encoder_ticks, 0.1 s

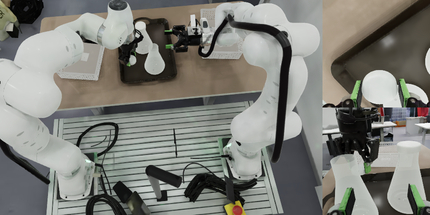R joints 1 16 8 -130 97 98 -145, 506 -86 143, 5 100 0, 100 -5 0, 73. L joints -28 4 -8 -122 0 126 -93, 448 92 90, 0 1 -100, 86 -52 -1, 52. Camera -268 0 1120, 40 -3 -92, -10 -99 -2
2056,2234,2139,570,3152,3160,394,73,1732,2088,1962,656,2054,3483,989,52

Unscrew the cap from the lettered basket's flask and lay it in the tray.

2071,2317,2142,701,3145,3184,439,74,1730,2123,1963,624,2063,3555,979,12
